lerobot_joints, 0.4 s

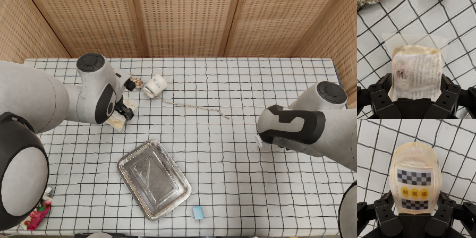R joints -3 11 -8 -148 4 158 8, 435 -340 68, 0 0 -100, -93 -37 0, 68. L joints 5 17 -5 -140 5 157 -20, 491 249 58, 1 1 -100, -49 -87 -2, 75. Camera 152 0 874, 37 3 -93, 7 -100 0
{"right_j1.pos": -2.5, "right_j2.pos": 10.7, "right_j3.pos": -8.4, "right_j4.pos": -147.8, "right_j5.pos": 4.2, "right_j6.pos": 158.1, "right_j7.pos": 8.2, "right_grip.pos": 80, "left_j1.pos": 5.1, "left_j2.pos": 17.1, "left_j3.pos": -4.6, "left_j4.pos": -139.6, "left_j5.pos": 5.1, "left_j6.pos": 157.2, "left_j7.pos": -19.7, "left_grip.pos": 88}

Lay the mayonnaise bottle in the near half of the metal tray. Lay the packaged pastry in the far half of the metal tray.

{"right_j1.pos": -2.5, "right_j2.pos": 10.7, "right_j3.pos": -8.4, "right_j4.pos": -147.8, "right_j5.pos": 4.2, "right_j6.pos": 158.1, "right_j7.pos": 8.2, "right_grip.pos": 34, "left_j1.pos": 5.7, "left_j2.pos": 15.1, "left_j3.pos": -5.6, "left_j4.pos": -140.0, "left_j5.pos": 3.6, "left_j6.pos": 155.0, "left_j7.pos": -18.6, "left_grip.pos": 88}
